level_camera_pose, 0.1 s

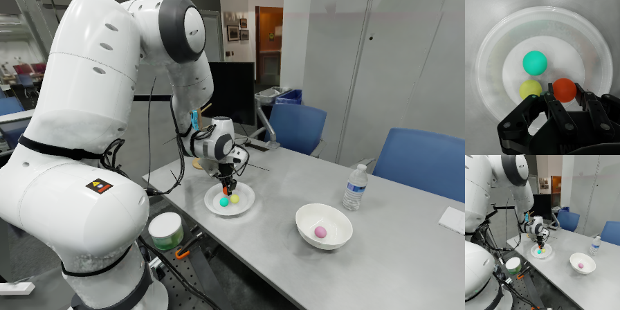R -61 588 722, -2 100 1, -52 -1 85, 39. Camera 625, -3 49 87, 100 6 0
R485647431498600501448499585039

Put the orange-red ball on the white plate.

R486649433500600500449500586020
